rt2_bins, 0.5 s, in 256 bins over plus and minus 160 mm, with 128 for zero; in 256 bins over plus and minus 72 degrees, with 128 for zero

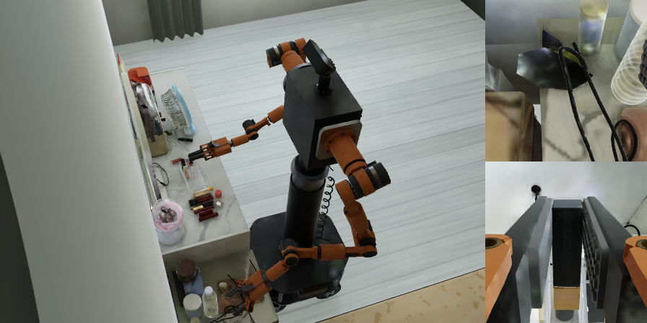R 446 -359 121, 99 9 -7, 9 -100 0, 15. L 464 401 64, 73 3 -68, 1 -100 -3, 72. Base. Camera 650 1169 1839, -19 -63 -76, -96 29 0

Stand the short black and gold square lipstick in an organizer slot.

0 132 128 123 128 128 128 253 128 128 128 128 128 128 2 128 128 128
